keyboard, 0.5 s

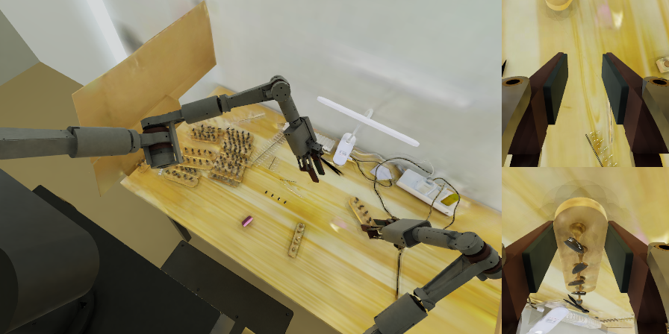R 380 817 289, -18 89 43, -92 0 -39, 37. L 215 742 430, 45 79 -42, -64 -4 -77, 28. Camera 853, 0 85 53, 100 0 0

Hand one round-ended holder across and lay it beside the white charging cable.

R> x37 L> d42 f48 w87 k3 q12 l10
